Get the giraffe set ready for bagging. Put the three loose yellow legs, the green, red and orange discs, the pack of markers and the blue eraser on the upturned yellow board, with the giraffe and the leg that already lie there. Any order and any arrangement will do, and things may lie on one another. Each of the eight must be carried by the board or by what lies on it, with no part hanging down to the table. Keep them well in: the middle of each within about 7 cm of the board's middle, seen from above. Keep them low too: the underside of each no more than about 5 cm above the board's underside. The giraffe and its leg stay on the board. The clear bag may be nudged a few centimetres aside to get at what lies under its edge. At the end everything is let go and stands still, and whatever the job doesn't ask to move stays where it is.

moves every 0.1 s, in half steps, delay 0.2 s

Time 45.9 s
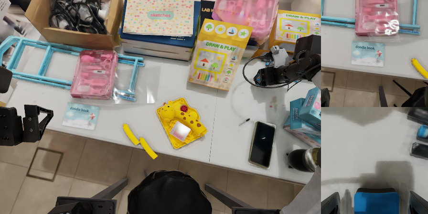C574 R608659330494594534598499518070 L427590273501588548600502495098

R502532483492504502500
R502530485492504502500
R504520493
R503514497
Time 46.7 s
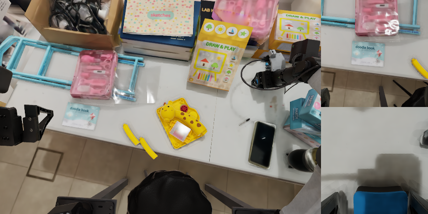C574 R607664328494595531599501516070 L427590273501588548600502495098

hold
hold
R502500500500500498460
R500498500500500498460
R502498501500500498460
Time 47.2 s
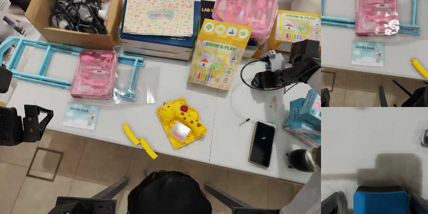C574 R607664327494595531599501516059 L427590273501588548600502495098

R502498501500500500460
R502498501500500500460
R500498502502500500460
R501482504
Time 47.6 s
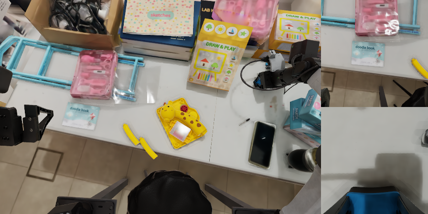C574 R607664327494595531599501516045 L427590273501588548600502495098

R502466508
R503436512
R504410524
R483394515508502498490
R463392499506504499490
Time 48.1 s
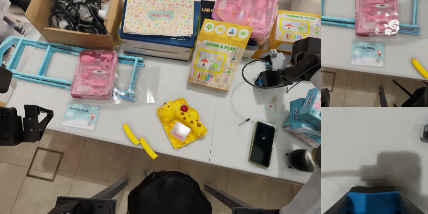C574 R607660326493596527599503516045 L427590273501588548600502495098

R418418469502512500490
R379424454506520499490
R356430438506528500490
R354440430502536501490
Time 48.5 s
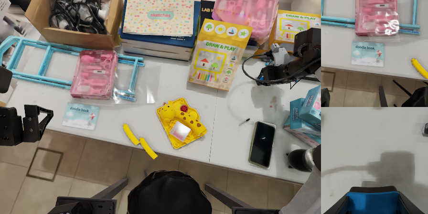C574 R600652323494597523599503513045 L427590273501588548600502495098

R363454432500544500490
R366464435498550500490
R363468440496552499490
R361466447498552499490
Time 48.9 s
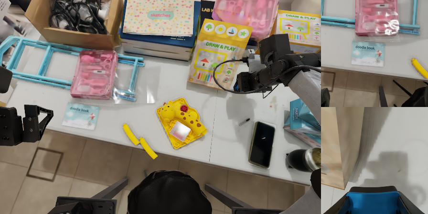C574 R574648313497598520600503502045 L427590273501588548600502495098

R354464463502552500490
R348466479506550500490
R353490482504546499490
R362504477502542500490
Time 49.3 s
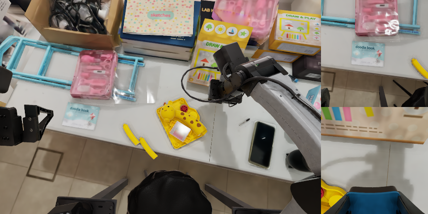C574 R548645302502599514598501483045 L427590273501588548600502495098

R404526489504532499490
R442542498506524500490
R479548505506516500490
R498552507506510499490
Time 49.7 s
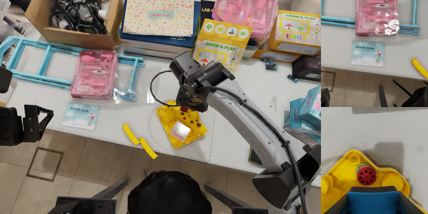C574 R526650297505599511595499469045 L427590273501588548600502495098

R515554500501506496490
R519548501501504496490
R517528502
R515514500
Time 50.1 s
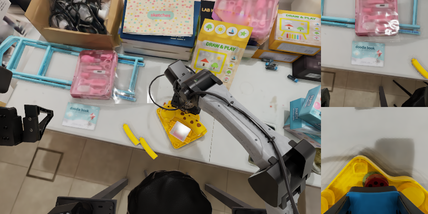C574 R524658298504599513593501464045 L427590273501588548600502495098

R511502503
R511502503
R511500503
R511502503
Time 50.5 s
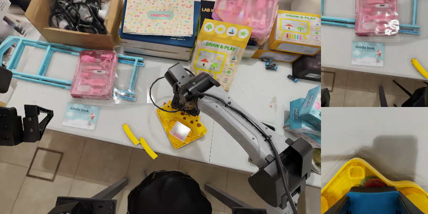C574 R524661298504599512593501464045 L427590273501588548600502495098

R511500503
R509498502
R509498502
R509492502501502498517
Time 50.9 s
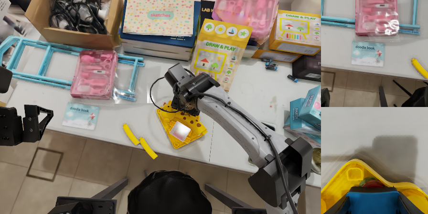C574 R524661298504599513593500464045 L427590273501588548600502495098

R509486502501502498517
R509486502501502498515
R502486501
R490472509 L519516495
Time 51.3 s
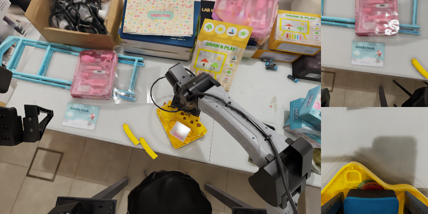C574 R525661298505599513593500463061 L427590273501588548600502495098

R484456519 L537534491
R476428529505500505500 L571564478490488494460
R476414527505498505500 L589582467485474489460
R491394515508498506500 L600596464476456486462
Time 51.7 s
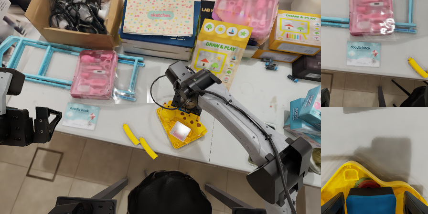C574 R526658299507599511593497463061 L432594273503588547600501492088

R502382510511500510500 L600604464471442485480
R552400485504498507500 L599606467467428486491
R591416467498498509500 L600612470464420487500
R626434443494496508500 L604616471463418491500
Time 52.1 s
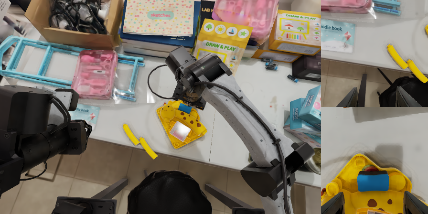C574 R527644300507599511592497462061 L452610266505594534600494502040

R631436438495494514500 L606616469463416493500
R627444431496492516500 L607612467466422496500
R622454428494490516500 L606612463468426496500
R617460431494488516500 L592608464472440497500
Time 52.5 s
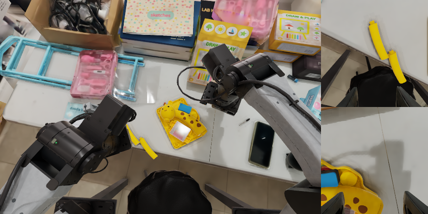C574 R550638291508599506591495458061 L471629262500599514593495535040

R610464437494486516500 L576604464477450500500
R591466446498486515500 L543588473484466502500
R576470452499484513500 L519578479490478502500
R554472460501484512500 L502550485494486501500
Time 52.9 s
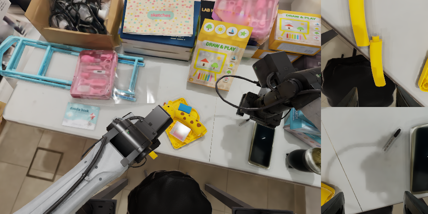C574 R574634281505600499590495457061 L487646258499600502581499558040

R539474467501486512500 L497528486495492503500
R513478480503488512500 L497514488495496503500
R495480487502490510500 L499512490
R485480489504490509500 L499512490
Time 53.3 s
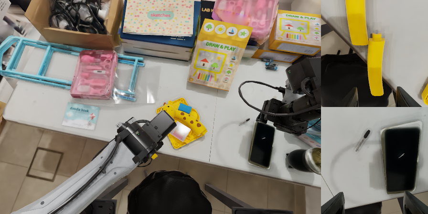C574 R587633276504600498591496459061 L488652257499600501577500564040

R483480492504492509500 L500512492
R483480492504494509500 L498510492
R484480494504496509500 L499506494
R486482493504496507500 L499504496
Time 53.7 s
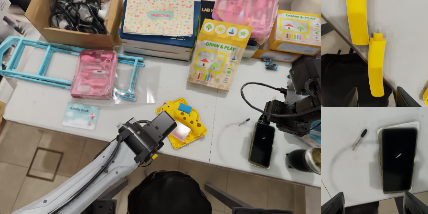C574 R587633275503600498592496461061 L488653257498600500576501564040

R489488497503496505500
R494494500
hold
hold
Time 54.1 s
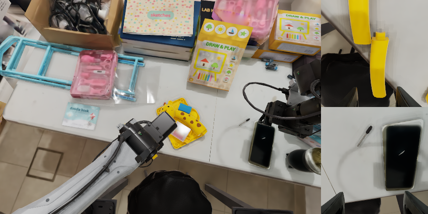C574 R586630274500600500593500462061 L488654256498600499576502565040

hold
hold
L503514503
L506528507500498500500
L506542507
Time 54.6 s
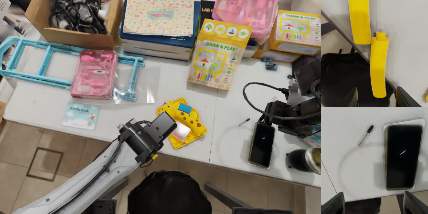C574 R586630274499600500593501463061 L488654256498600499576502565040

L503544505500496500500
L500538502
L499532502
L499518502
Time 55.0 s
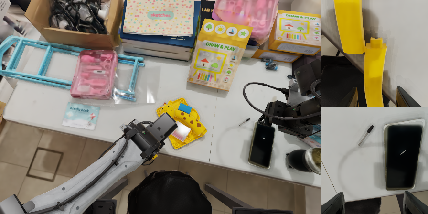C574 R586630274499600500593501463061 L489661257498600499576502565040

L500508502
hold
L501498504
L501498504
